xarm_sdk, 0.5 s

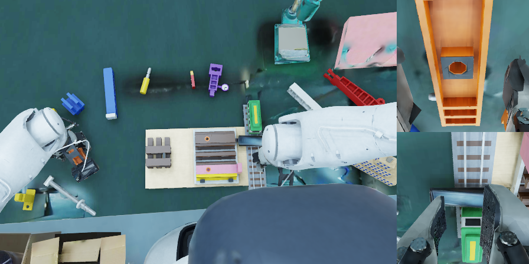R 321 -147 124, 0 -1 -100, 4 100 -1, 26. L 417 411 20, 1 0 -100, -50 86 -1, 67. Camera 170 52 1050, 26 -2 -97, -7 -100 0
right.set_servo_cartesian([320.5, -146.7, 124.3, -179.6, -0.1, 177.5])
right.set_gripper_position(185)
left.set_servo_cartesian([416.8, 411.2, 19.8, -179.6, 0.2, -149.9])
left.set_gripper_position(474)

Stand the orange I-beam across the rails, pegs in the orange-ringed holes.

right.set_servo_cartesian([320.6, -146.9, 124.3, -179.6, -0.1, 177.5])
right.set_gripper_position(183)
left.set_servo_cartesian([416.4, 411.3, 17.9, -179.7, 0.2, -149.6])
left.set_gripper_position(77)
